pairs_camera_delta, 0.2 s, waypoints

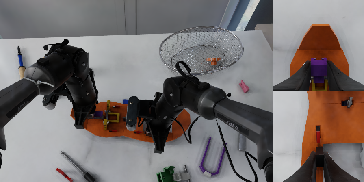R 39 114 640, -25 53 81, 6 -83 55, 10. L -133 57 642, 1 55 83, 6 -83 55, 24. Camera 643, 0 -56 -83

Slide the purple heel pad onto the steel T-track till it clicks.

R: position x=+0 y=+0 z=+0 rotation rx=-0.1 ry=+0.0 rz=+0.1 grip=-10 | L: position x=-3 y=-1 z=+1 rotation rx=+0.0 ry=-0.7 rz=+0.5 grip=-24
